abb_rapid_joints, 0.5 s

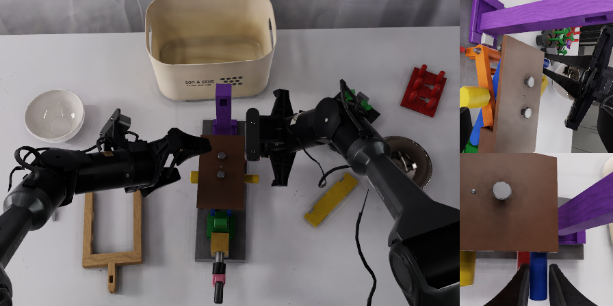R joints 10 119 -90 34 45 -94, 451 -68 103, 28 48 -83, 96 -6 29, 15. L joints -15 104 -63 -83 46 33, 395 54 161, 34 -78 -52, 7 -53 85, 99. Camera -3 -4 968, 45 -1 -89, -3 -100 0
T_ROB_R: MoveAbsJ [9.7,119.3,-89.8,34.1,45.1,-93.9], vmax, fine, tool0;
T_ROB_R: g_MoveTo 15.0;
T_ROB_L: MoveAbsJ [-14.9,104.1,-63.1,-82.7,46.0,32.5], vmax, fine, tool0;
T_ROB_L: g_MoveTo 99.3;

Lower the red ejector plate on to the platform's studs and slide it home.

T_ROB_R: MoveAbsJ [10.0,119.1,-89.6,34.0,45.0,-93.6], vmax, fine, tool0;
T_ROB_R: g_MoveTo 22.6;
T_ROB_L: g_MoveTo 99.6;
